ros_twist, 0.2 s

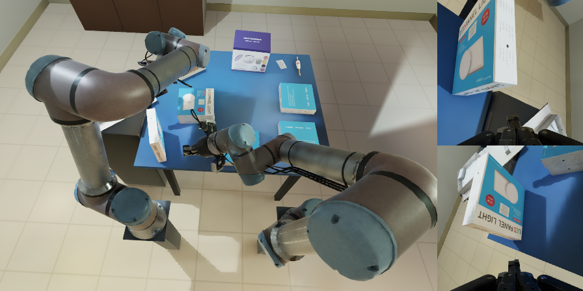R 227 157 174, 15 65 -74, 31 -74 -59, 0. L 484 362 178, -43 50 -75, -21 75 62, 0. Camera -189 28 986, 49 1 -87, 5 -100 2

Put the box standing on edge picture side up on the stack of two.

right_twist: {linear: {x: -0.001, y: 0.022, z: -0.009}, angular: {x: 0.01, y: 0.06, z: -0.03}}
right_gripper: {position: 0.000}
left_twist: {linear: {x: 0.001, y: -0.004, z: -0.010}, angular: {x: 0.00, y: 0.00, z: 0.00}}
left_gripper: {position: 0.000}
